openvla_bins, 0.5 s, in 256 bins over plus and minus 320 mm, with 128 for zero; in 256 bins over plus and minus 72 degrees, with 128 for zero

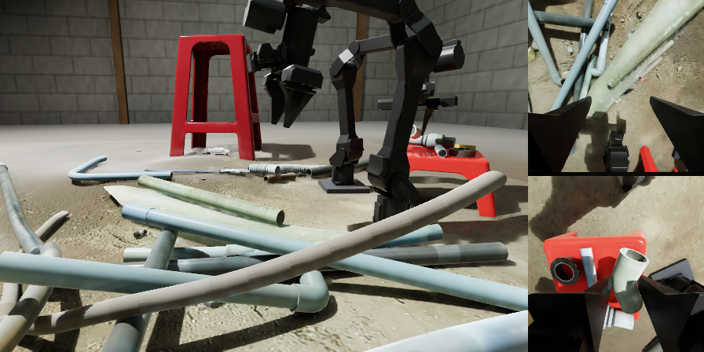R 406 -120 867, 3 99 15, -88 -4 48, 31. L 33 -107 616, -21 96 17, -22 -22 95, 85. Camera 284, 0 -98 -22

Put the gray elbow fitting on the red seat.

130 140 131 134 127 131 127 128 128 128 128 128 128 254
